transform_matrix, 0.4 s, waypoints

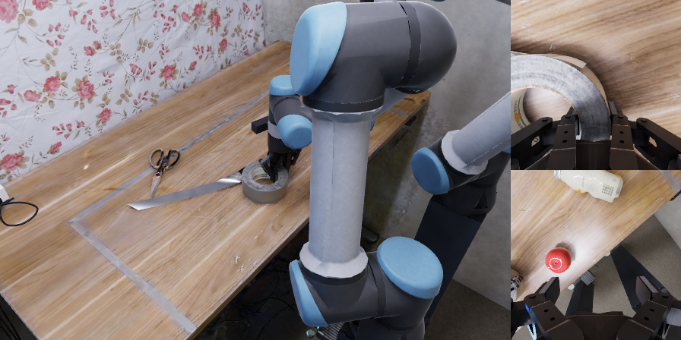R 337 -254 297, 0 1 -100, -68 -74 -1, 85. L 437 32 28, 0 0 -100, -28 -96 0, 27. Camera -64 775 824, 47 -59 -66, -78 -63 1
right matrix: 0.735 -0.678 0.001 0.337 -0.678 -0.735 0.014 -0.254 -0.009 -0.011 -1.000 0.297; gripper: 0.085
left matrix: 0.960 -0.278 0.000 0.437 -0.278 -0.960 0.000 0.032 0.000 0.000 -1.000 0.028; gripper: 0.027

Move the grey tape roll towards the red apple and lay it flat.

left matrix: 0.961 -0.277 -0.002 0.436 -0.277 -0.961 0.002 0.033 -0.003 -0.001 -1.000 0.027; gripper: 0.056
